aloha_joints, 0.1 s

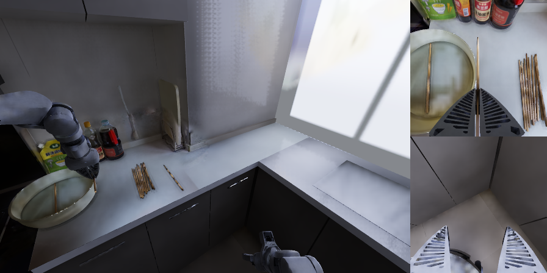R joints -67 0 -1 -101 -1 -55 1, 436 -224 -216, 48 1 -87, 2 -100 0, 118. L joints -64 67 133 -78 -151 35 47, 594 510 129, 29 18 -94, 55 -83 0, 5. Base. Camera 45 24 641, 87 -1 -49, -1 -100 1
[-1.112, 1.164, 2.328, -1.369, -2.637, 0.616, 0.825, 0.04, -1.164, -0.002, -0.012, -1.763, -0.014, -0.964, 0.011, 0.99, 0.000, 0.000, 0.000]

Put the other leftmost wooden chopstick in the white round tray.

[-1.161, 1.199, 2.401, -1.305, -2.620, 0.658, 0.774, 0.00, -1.164, -0.002, -0.012, -1.763, -0.014, -0.964, 0.011, 0.99, 0.000, 0.000, 0.000]
